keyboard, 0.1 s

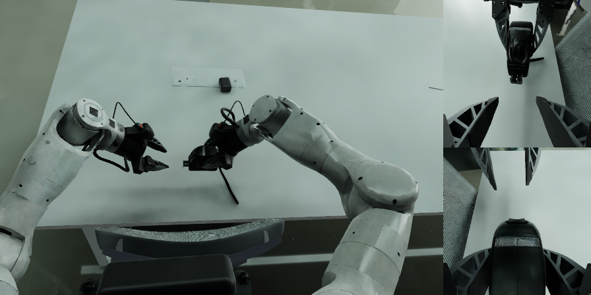R 46 775 505, -64 77 -5, -6 1 100, 42. L -75 763 489, 71 69 12, 17 0 -99, 49. Camera 913, 10 81 58, 99 -12 0

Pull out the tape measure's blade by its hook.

R> x42 L> d2 f1 w1 x1
